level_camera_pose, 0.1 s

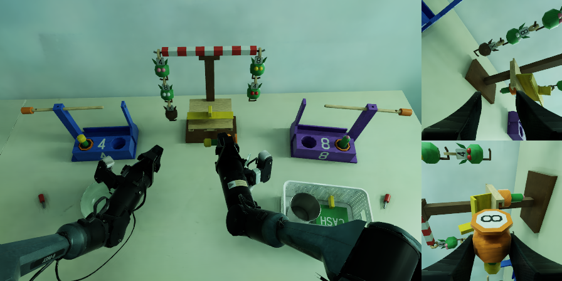R 22 584 386, -17 19 97, 3 98 -19, 40. L -154 599 361, 28 28 92, 47 -88 12, 44. Camera 766, -1 83 56, 100 2 0
R505646347483519597503598481040 L461650340528528592547412512044

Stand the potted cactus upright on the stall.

R505646347483519597503598481030 L469647339534524591533406512044
